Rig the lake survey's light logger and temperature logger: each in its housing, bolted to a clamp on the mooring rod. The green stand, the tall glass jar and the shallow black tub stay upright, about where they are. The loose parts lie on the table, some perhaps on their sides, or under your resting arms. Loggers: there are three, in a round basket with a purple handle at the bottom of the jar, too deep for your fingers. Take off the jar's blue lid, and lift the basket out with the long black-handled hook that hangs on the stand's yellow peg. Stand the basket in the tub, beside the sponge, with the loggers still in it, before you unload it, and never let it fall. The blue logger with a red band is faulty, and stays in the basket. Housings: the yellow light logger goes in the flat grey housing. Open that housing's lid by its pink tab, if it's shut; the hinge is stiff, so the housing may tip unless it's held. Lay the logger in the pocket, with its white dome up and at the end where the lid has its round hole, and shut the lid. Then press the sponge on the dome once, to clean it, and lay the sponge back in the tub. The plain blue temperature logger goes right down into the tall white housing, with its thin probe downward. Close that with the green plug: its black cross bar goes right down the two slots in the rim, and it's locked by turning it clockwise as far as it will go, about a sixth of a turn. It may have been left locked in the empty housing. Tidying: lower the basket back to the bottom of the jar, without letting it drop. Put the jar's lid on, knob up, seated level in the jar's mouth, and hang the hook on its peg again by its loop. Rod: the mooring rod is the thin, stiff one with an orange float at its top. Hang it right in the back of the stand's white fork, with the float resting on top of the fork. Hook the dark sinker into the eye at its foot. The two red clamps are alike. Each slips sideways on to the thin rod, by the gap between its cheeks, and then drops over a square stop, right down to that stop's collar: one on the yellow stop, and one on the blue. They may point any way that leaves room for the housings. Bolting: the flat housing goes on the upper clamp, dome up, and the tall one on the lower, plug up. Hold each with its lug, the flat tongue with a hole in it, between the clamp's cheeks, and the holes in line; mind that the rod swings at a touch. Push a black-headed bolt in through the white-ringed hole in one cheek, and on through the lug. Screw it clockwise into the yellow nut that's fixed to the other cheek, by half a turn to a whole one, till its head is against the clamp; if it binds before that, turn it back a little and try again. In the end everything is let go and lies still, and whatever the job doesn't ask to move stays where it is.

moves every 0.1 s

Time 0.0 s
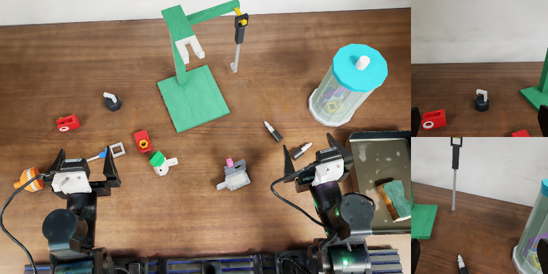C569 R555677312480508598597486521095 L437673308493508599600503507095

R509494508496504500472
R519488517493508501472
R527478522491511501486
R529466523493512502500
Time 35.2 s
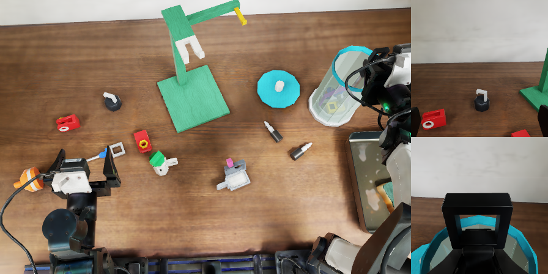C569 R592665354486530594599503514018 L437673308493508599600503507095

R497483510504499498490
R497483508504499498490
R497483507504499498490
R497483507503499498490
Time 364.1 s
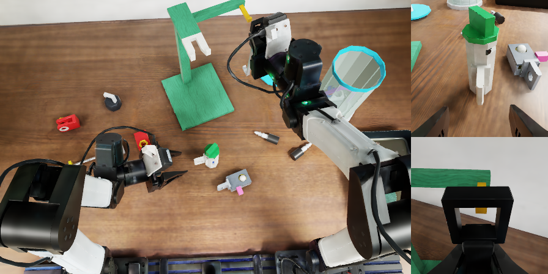C569 R529664373462523590592498539018 L485708309590535528529500404049

R498525506495502500490
R498522508495502500490
R498516509496502500490
R498509511
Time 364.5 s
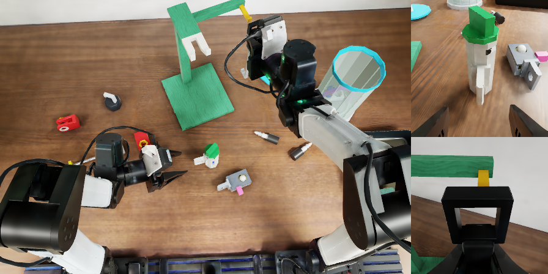C569 R528668375463526589592499539018 L485708309590535528529500404049

R498508511
R498511510497502501490
R499513508497501501490
R500512505497501501490
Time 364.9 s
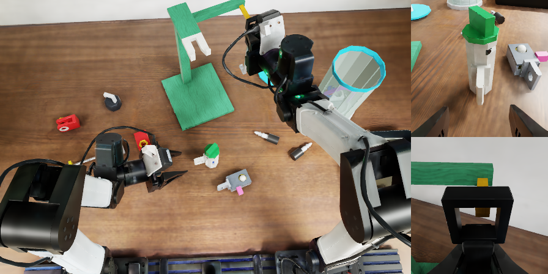C569 R527668377463526589592499539018 L485708309590535528529500404049

R500511503497501501490
R501510503497501501490
R501510503497501501490
R501510503
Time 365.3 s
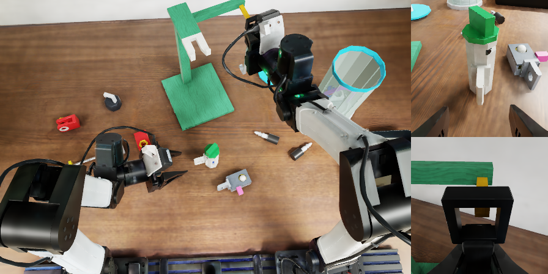C569 R527668378463526589592499539018 L485708309590535528529500404049

R501510502
R501506501
R501503500
hold
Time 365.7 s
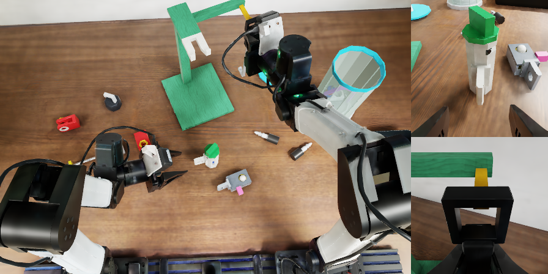C569 R527670378463527589592501538018 L485708309590535528529500404049

hold
R501501501
R500501503
R500502504
R500501505
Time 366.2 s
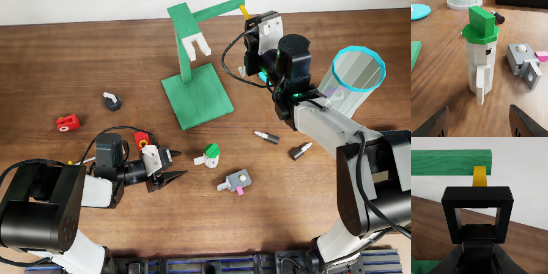C569 R527671379463528589593501538018 L485708309590535528529500404049

R499500505
R499498505
R498498505
R498498505
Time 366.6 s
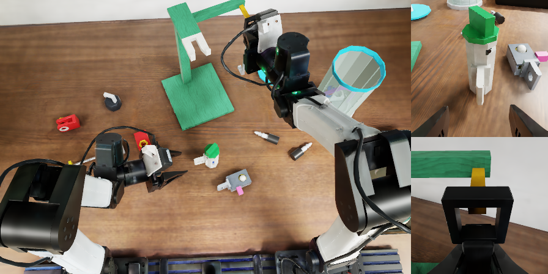C569 R527671380464528589593501538018 L485708309590535528529500404049

R498499505
R497499505
R498499503
R498499501
